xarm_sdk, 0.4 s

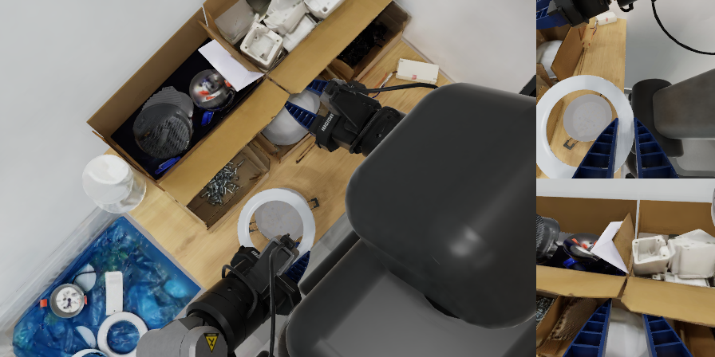R 309 -140 124, 90 17 -40, 18 -98 0, 35. L 125 54 140, -9 -77 -64, -98 -3 18, 18. Camera 131 118 1226, 10 -11 -99, -73 -68 0
right.set_servo_cartesian([309.4, -140.4, 123.7, -180.0, -66.4, 10.6])
right.set_gripper_position(287)
left.set_servo_cartesian([124.7, 53.5, 140.3, 164.1, -48.5, -76.0])
left.set_gripper_position(153)

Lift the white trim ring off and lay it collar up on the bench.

right.set_servo_cartesian([346.4, -137.9, 160.1, -180.1, -69.7, 9.2])
right.set_gripper_position(299)
left.set_servo_cartesian([124.7, 53.5, 140.3, 164.2, -48.6, -76.0])
left.set_gripper_position(0)
